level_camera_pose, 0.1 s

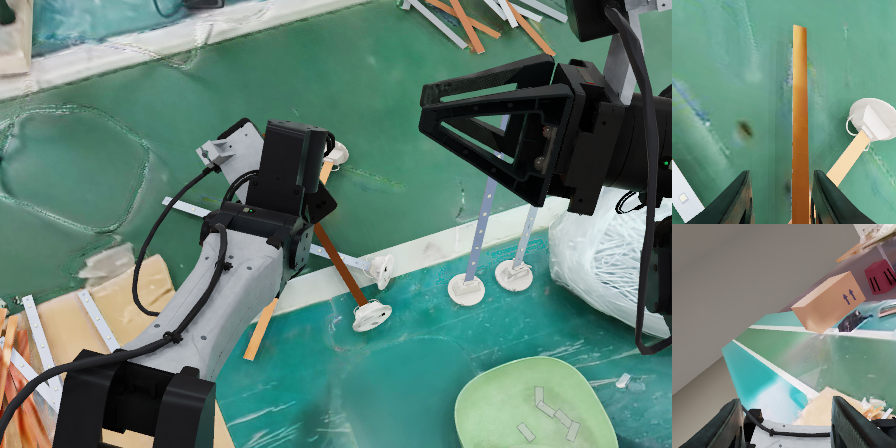R 53 395 329, -98 -11 15, 7 54 84, 44. L -85 806 548, -7 72 69, 81 -37 46, 30. Camera 848, -2 84 53, 100 3 0
R513599332402489515507554584044 L479701387493572569581463546030

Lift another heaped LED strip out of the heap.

L480699389496570571581461543030
